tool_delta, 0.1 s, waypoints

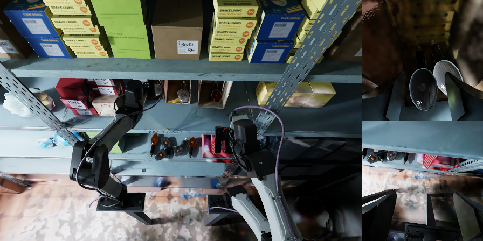R 192 713 354, -9 66 75, 100 3 9, 87. L -163 702 646, 7 18 98, 100 -1 -7, 59. Camera 1143, 0 84 54, 100 -1 0

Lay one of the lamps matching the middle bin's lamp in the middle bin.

R449405583470507517493 L503506408501495500500
